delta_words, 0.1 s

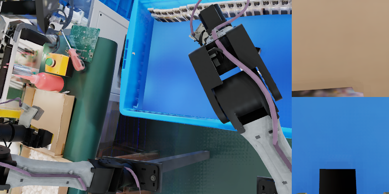R -171 836 265, -26 95 20, 61 1 79, 50. L -785 675 -3, 1 100 -2, 97 -2 -26, 81. Camera 882, -47 87 14, 88 47 0

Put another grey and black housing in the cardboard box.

R right 2 down 15 near 5 tipnear 2 tipright 1 open 1 L down 1 away 3 tipaway 1 close 15
